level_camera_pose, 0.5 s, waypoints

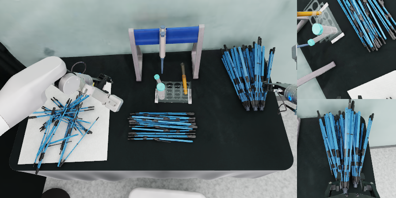R 398 694 366, 4 77 64, 100 2 -9, 40. L -227 690 386, 26 89 38, -49 46 -74, 37. Camera 876, -8 90 42, 100 9 0
R599674341504577564600502491040 L443673346526589538451546426037

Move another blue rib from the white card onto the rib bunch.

L395675336501597526422517440038
